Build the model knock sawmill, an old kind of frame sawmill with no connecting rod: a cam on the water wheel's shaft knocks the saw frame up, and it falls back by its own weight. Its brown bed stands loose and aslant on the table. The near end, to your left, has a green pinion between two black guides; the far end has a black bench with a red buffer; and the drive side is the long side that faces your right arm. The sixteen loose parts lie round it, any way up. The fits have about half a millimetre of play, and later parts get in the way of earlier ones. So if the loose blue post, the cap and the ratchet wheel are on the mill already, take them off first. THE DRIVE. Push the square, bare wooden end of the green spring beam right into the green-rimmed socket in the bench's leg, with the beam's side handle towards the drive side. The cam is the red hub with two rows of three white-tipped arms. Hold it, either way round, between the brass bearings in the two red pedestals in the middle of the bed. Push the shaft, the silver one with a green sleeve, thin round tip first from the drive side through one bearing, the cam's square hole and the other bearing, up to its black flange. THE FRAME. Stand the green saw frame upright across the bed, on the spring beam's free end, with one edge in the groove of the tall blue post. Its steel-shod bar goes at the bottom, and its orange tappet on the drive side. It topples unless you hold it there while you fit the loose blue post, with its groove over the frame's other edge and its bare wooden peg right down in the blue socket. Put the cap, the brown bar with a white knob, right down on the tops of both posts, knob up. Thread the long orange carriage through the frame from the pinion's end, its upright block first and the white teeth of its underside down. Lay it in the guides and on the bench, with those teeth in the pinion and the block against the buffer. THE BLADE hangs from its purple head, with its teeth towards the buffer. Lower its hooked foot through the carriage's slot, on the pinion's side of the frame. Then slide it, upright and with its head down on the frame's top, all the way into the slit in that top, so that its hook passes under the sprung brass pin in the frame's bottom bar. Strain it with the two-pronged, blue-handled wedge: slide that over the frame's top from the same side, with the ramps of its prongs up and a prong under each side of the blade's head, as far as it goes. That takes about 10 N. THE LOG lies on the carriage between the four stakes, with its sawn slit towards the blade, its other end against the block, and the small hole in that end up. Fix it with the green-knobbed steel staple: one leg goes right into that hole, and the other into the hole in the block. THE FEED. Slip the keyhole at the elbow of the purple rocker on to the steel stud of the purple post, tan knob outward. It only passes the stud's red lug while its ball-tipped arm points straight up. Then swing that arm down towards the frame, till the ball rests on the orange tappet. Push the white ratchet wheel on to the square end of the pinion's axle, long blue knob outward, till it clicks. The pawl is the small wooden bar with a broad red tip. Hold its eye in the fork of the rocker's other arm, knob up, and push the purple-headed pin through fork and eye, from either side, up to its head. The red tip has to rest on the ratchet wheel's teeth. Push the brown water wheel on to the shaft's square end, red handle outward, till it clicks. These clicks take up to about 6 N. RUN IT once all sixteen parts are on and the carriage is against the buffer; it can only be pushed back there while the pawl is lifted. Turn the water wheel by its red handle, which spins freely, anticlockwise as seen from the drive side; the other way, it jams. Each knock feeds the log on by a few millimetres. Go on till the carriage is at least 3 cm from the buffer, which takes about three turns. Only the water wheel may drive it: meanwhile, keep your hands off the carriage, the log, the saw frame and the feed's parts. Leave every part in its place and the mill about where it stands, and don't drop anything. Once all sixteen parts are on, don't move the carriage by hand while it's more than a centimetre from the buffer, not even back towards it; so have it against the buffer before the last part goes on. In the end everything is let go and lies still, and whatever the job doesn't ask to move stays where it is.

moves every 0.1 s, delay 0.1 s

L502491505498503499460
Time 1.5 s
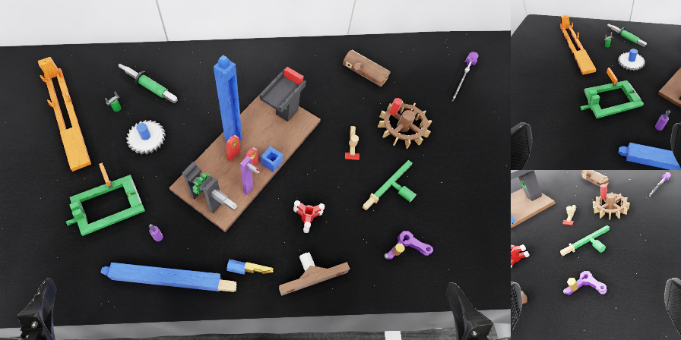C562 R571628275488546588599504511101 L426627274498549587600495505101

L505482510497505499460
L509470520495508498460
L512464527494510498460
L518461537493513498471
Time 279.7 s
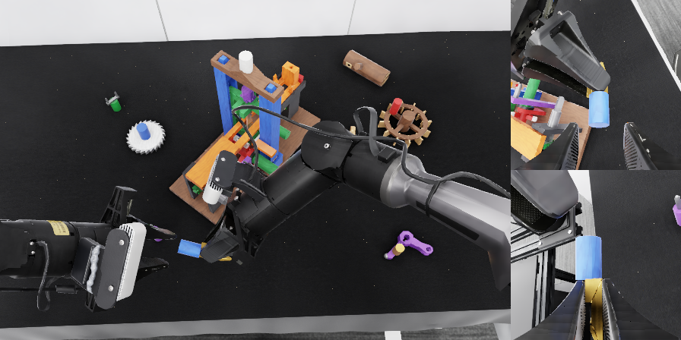C562 R483640289428561468506552585011 L472634288561577521470546416032

L506508506501499502500
L505507507
L505506506
L505506506
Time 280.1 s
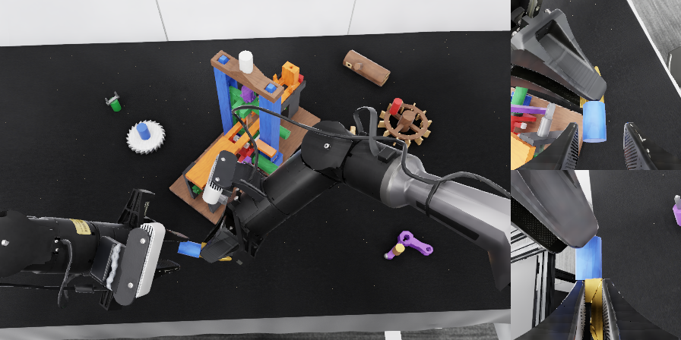C562 R483640289428561468506552585011 L475638289559578518468543416032

L505506506
L503504506
L503504506
L504505506
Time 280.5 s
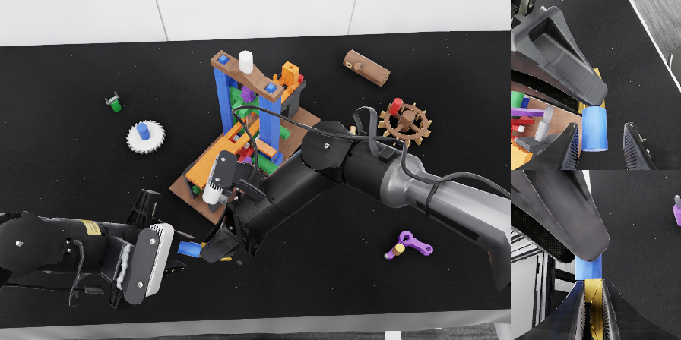C562 R483640289428561468506552585011 L476640290559579518468543416032

L503503505
L502501504
L501499504
L501499503
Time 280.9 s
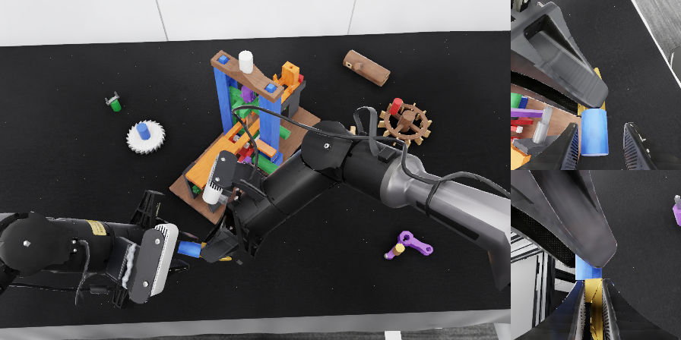C562 R483640289428561468506552585011 L477641290559579519468543416032

L501499503
L501499504
L500499503
hold
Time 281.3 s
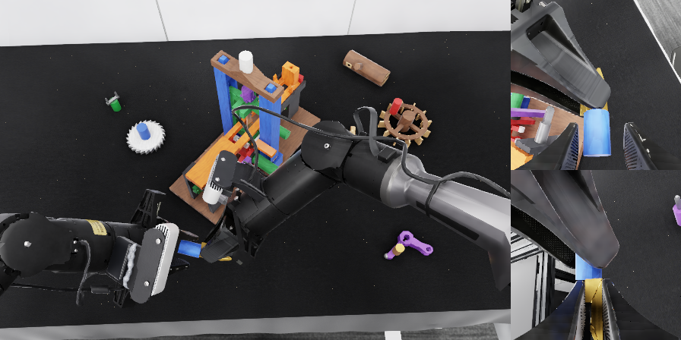C562 R483640289428561468506552585011 L477641291559578519469544416032

hold
hold
L500500500500500500468
L500500500500500500468
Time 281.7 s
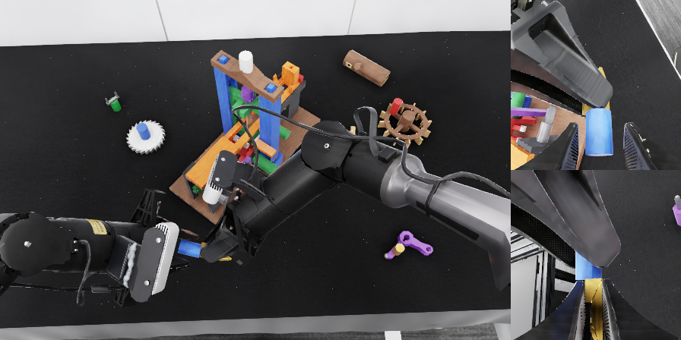C562 R483640289428561468506552585011 L477641291559578520469545416025

L500500500500500500483
L500500500500500500483
L500500499500500500483
hold
R500500500500500500514 L500500500
R500500500500500500514
R504497502500500500511
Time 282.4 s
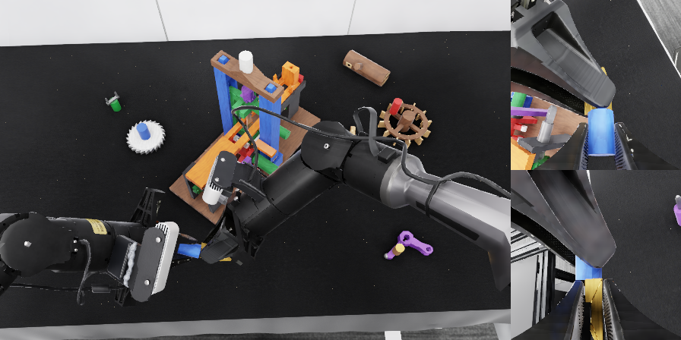C562 R483640289428561468506552585023 L477641291559578520469545416017

R508494503
R512490505
R516489505
R521486507
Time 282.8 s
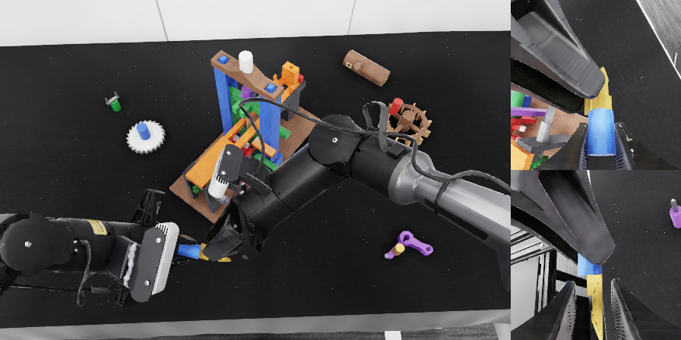C562 R485636291427560468506552585024 L477641291559578520469545416017

R525485508500500498500
R528487507502504494500 L501498503498497499490
R529490505505508490500 L502496506496494497490
R529492505507512488500 L503494509493490496490
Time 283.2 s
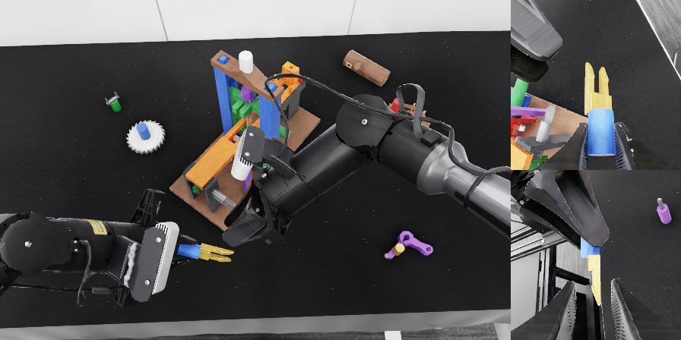C562 R493630294428563473510548587024 L477641291559578520471543415017

R531495506509515487500 L505492513491488494490
R534495510510518487500 L505491516489485493490
R536493513511520488500 L505490517488483492490
R537490514511521490500 L505489517486482491490
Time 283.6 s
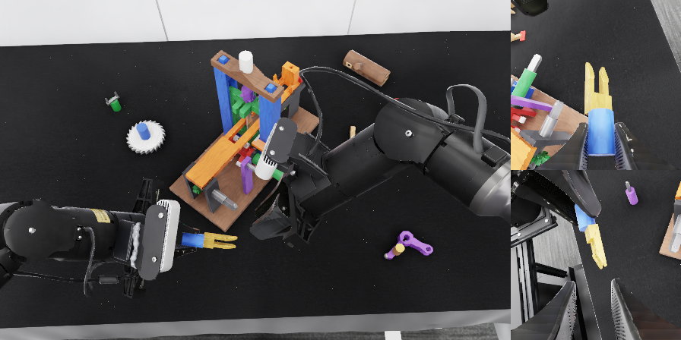C562 R503625295433574492529536589024 L479640295561577520487535407017

R538488515511521492500 L505489518486482491490
R539487515511521494500 L505489518486482491490
R539485516512522495500 L505490517485482491490
R539484515512522497500 L504490518485482491490
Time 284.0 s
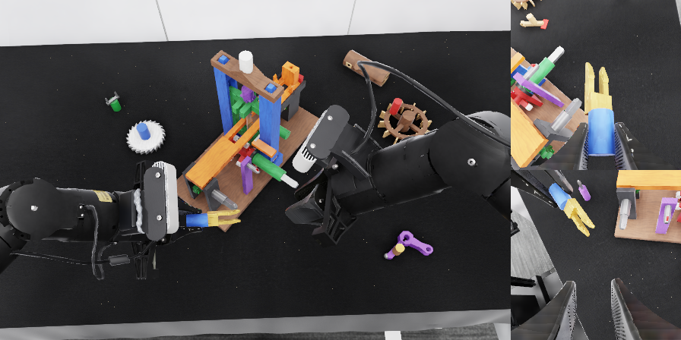C562 R515619298439577516549521585024 L480637301563574522509521403017

R538482515512522498500 L504490518485482490490
R538481513513522499500 L503490518485483490490
R539480513513522500500 L503490518485483490490
R538480512513521501500 L503490518485483490490
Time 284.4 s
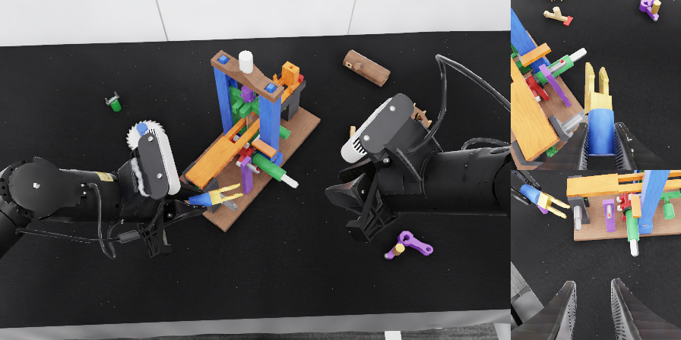C562 R527611301445573540567509573024 L481635307566571524530504405017

R536479510513520502500 L503490518485483490490
R532481508511517503500 L502490519485484490490
R528483508510515503500 L502489519485484490490
R522488507509512502500 L501489518485484490490
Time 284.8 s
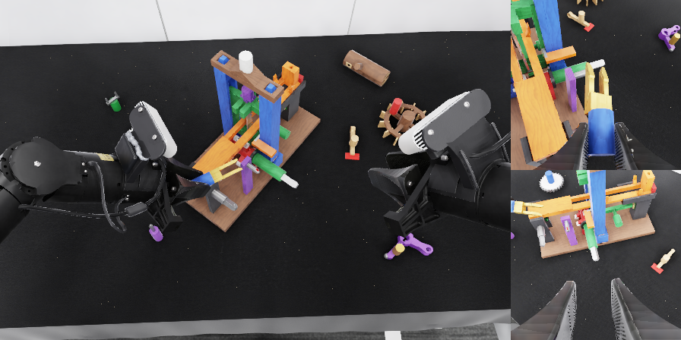C562 R536605302451566557578504562024 L482633312568568526546488412017

R518491506507510502500 L500490518485484489490
R512495506505507501500 L498490516485484489490
R506498506503504500500 L496489515485484489490
R503500506502503500500 L495487512485485489490
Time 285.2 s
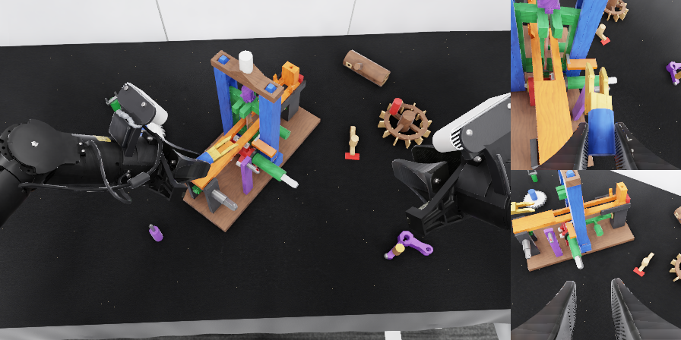C562 R542601303455561565583502555024 L481631319571564529561466428017

R501501506 L494487511486486490490
R501501506 L500491513489490492490
R500501505 L505496514493493494490
R500501504 L507499514496496496490
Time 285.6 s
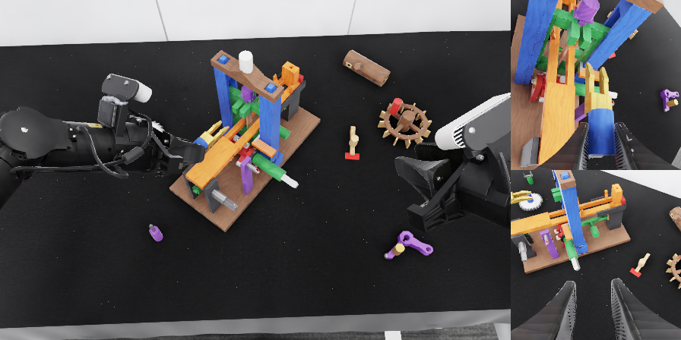C562 R542601304456560567584502553024 L480629323572562530566451443017

R500501503 L506499513498498497490
R500501502 L504496510
L505496508
L506496508
